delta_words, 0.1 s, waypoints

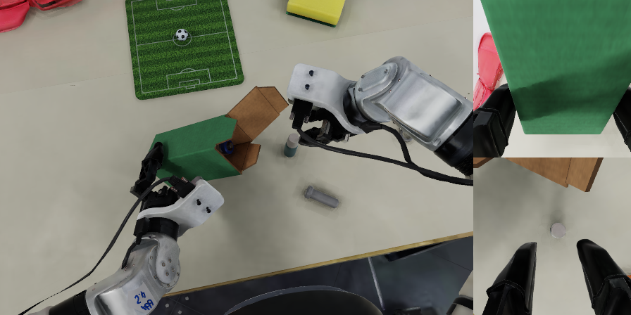R 104 561 253, -44 89 12, 30 2 95, 34. L -91 600 214, 8 34 94, 57 76 -32, 64. Camera 672, 0 94 35, 100 0 0

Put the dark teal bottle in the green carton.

R right 4 down 1 away 2 cw 1 close 1 L right 4 down 3 near 1 tipaway 7 ccw 6 tipright 1 close 41
